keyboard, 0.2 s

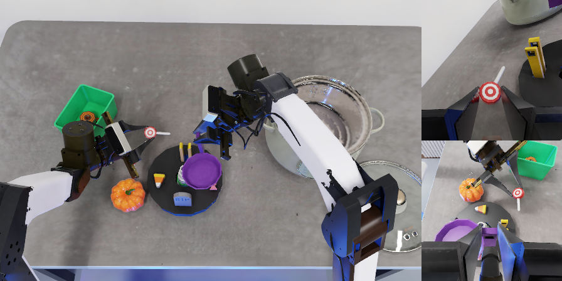R -17 716 404, -69 72 -4, 0 5 100, 19. L -145 809 462, 71 36 61, 43 47 -78, 29. Camera 904, 1 88 48, 100 -1 0

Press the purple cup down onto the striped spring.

R> a15 r6 w9 i2 e1 j3 x19 L> x29
